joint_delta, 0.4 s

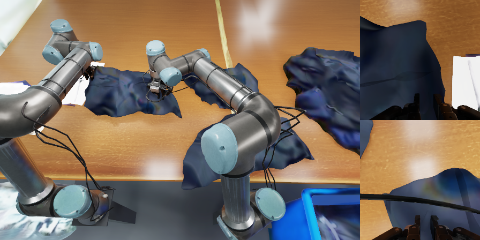R joints 120 -62 74 -102 -90 40, 524 74 205, 0 0 -100, 17 99 0, 19. L joints 88 -68 82 -104 -90 7, 646 485 212, 1 0 -100, 16 99 0, 24. Camera -100 -21 1004, 51 -1 -86, 1 -100 1

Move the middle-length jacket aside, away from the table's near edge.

R482534452516497470481 L496535456509500485476
